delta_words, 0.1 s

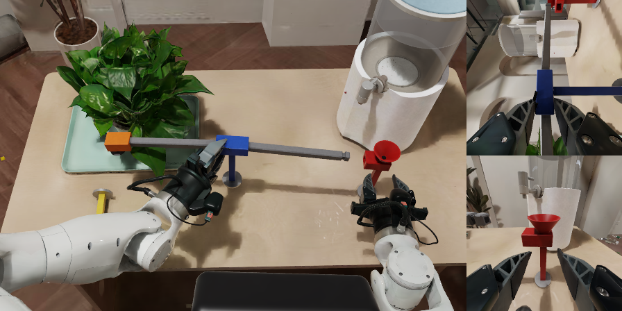R 320 844 499, 8 26 96, 100 0 -8, 45. L -25 775 543, 57 0 82, -1 100 1, 26. Camera 965, 0 83 56, 100 0 0

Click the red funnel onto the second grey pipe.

R right 1 down 5 away 23 tipaway 0 open 1 L right 0 tipaway 0 close 26
